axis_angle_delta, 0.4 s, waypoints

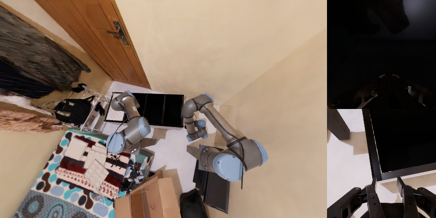R 299 -143 362, 2 50 -86, 99 -11 -4, 45. L 523 724 251, 2 40 -92, -99 -10 -6, 1. Camera 71 -20 1598, 31 15 -94, 18 -98 -10

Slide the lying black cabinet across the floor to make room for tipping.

right position: 0.0 0.0 0.0; rotation: 0.48 0.48 0.73 0.1; gripper: 4.4
left position: -7.9 -4.1 2.5; rotation: -0.54 0.84 0.05 9.9; gripper: 0.0
